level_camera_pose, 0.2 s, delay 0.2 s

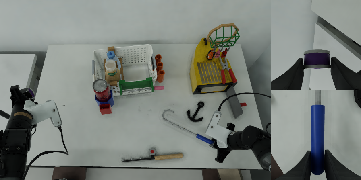R 280 796 162, -20 97 15, 48 -3 88, 16. L -364 598 276, -33 53 78, 7 84 -54, 36. Camera 854, -2 90 44, 100 3 0
R570699291480597515548497588016 L409649319467553578507584446036

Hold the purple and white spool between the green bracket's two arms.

R569704289476596512550502586000 L409649319467553578508584446025
